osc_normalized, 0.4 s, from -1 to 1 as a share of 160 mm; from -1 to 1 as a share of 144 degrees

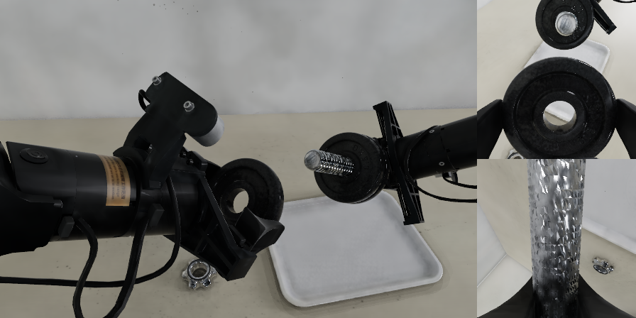R 347 -173 151, 32 71 -63, -83 -11 -54, 21. L 225 -8 238, 47 -65 -60, -81 -59 0, 94. Camera 7 -10 487, 75 0 -66, -2 -100 -2

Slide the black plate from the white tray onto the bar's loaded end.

[0.002, -0.007, -0.001, 0.000, 0.000, 0.000, 1.00, 0.003, -0.001, -0.004, 0.001, -0.001, 0.000, -0.51]
